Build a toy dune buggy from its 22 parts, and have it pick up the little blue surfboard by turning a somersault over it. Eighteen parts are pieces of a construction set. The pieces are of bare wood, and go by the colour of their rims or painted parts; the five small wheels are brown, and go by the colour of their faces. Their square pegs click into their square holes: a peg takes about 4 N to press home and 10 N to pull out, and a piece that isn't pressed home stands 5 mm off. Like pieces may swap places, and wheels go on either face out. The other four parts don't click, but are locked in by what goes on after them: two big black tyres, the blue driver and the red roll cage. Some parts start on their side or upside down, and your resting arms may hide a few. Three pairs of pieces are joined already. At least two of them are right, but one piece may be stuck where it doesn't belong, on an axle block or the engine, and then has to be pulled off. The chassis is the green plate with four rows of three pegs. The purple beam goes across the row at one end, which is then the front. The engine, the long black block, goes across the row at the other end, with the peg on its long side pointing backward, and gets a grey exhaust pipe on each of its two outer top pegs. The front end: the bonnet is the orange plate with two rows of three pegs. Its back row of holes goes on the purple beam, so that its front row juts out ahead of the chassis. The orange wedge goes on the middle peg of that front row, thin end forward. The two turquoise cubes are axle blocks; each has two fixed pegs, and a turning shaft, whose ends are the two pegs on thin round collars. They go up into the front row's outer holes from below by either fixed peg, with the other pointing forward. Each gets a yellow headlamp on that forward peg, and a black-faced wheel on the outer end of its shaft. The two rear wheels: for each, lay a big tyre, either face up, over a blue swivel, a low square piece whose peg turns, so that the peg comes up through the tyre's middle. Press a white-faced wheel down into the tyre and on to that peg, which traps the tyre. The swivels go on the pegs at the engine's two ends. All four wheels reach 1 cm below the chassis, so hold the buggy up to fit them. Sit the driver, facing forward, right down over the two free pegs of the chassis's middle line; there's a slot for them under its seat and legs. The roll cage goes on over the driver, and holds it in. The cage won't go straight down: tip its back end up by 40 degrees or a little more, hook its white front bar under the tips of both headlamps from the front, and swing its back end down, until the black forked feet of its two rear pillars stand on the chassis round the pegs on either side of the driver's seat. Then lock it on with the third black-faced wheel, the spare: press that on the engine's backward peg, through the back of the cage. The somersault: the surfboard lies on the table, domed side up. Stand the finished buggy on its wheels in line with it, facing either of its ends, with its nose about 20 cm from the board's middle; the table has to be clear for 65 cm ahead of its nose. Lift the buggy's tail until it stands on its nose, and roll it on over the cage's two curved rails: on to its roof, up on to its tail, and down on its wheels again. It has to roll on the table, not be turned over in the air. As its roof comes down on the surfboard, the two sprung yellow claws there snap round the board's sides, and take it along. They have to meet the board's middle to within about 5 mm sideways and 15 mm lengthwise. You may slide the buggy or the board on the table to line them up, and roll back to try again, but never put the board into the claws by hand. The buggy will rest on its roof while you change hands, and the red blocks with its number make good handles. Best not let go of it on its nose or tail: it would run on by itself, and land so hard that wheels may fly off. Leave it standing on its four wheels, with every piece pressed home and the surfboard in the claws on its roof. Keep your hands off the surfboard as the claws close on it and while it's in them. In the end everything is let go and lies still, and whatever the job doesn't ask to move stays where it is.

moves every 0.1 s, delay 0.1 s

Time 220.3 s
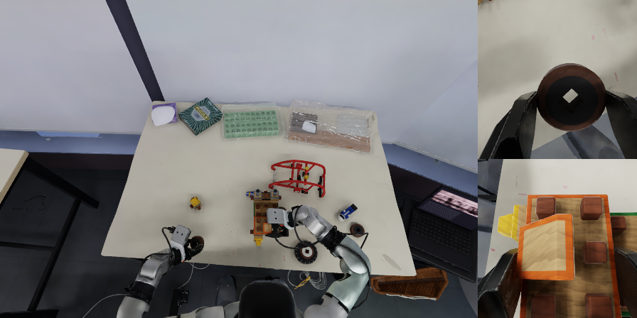C562 R527725299427568495496503600063e584683264 L471731286556569546582461458051e437679227

R502487481503487522490 L568496483512511464490
R501489487503491517490 L568496482511513465490
R502490491502494513490 L565499479510514466490e502555501
R500491495501496508490 L556506476504514471490e507564494
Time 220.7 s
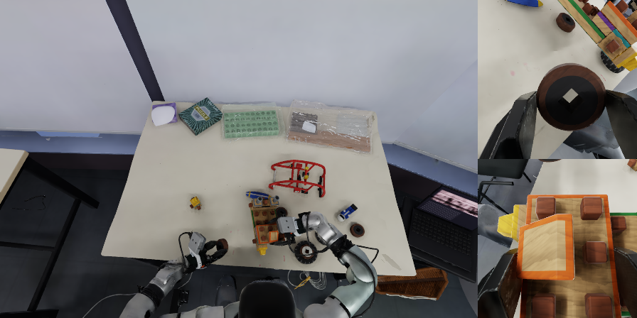C562 R529723293416554488485499599063e588687260 L494726284585528545553441438051e437688228

R497493497501498506490 L546511474501514478490
R497495499500499504490 L531505486501511489490
R497495499500499503490 L523499496501507493490
R497495499 L516499499500504497490
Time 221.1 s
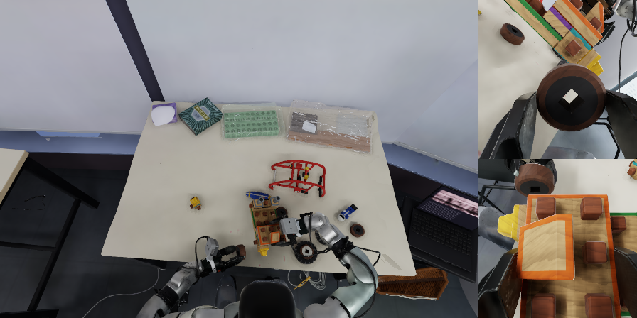C562 R529723293415552487483498599063e589687259 L507728280593509535532434432051e440704228

R496495499 L514501498499503498490
R496496499 L508502497
R497497499 L504501497
R498498499 L502500497
